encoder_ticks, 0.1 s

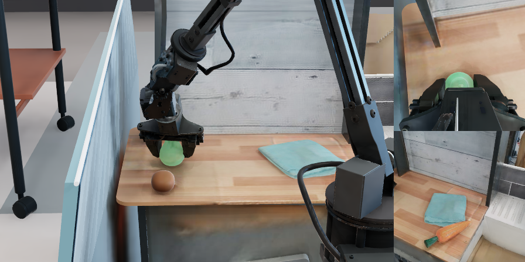R joints 44 24 22 -51 35 97, 313 213 29, 53 -10 -84, -19 -98 0, 36. Camera -548 205 403, 93 -3 -37, -4 -100 0
2547,2320,2302,1464,2448,3151,36

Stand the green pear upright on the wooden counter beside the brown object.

2546,2322,2305,1460,2441,3153,27
